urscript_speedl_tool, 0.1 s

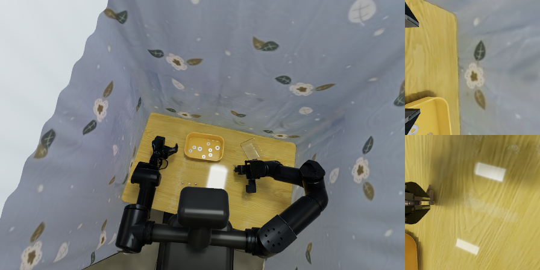R 232 1377 267, -32 93 17, -95 -30 -11, 6. L -182 1259 409, 22 58 79, 97 -1 -26, 107. Camera 1420, 1 94 34, 100 -2 0

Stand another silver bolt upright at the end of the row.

speedl(in_tool([-0.002, -0.004, -0.002, -0.03, 0.01, 2.03]), a=5) # right
rq_move(255) # right
speedl(in_tool([0.000, 0.000, 0.000, 0.00, 0.00, 0.00]), a=5) # left
rq_move(0) # left
